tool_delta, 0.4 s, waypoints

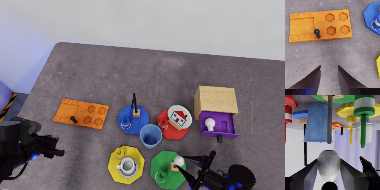R 124 644 119, -77 32 55, -58 2 -82, 34. L -299 584 182, 15 82 56, 97 0 -26, 25. Camera 782, -1 86 51, 100 1 0

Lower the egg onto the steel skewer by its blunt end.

R512499504500502504490 L500500500500500500501
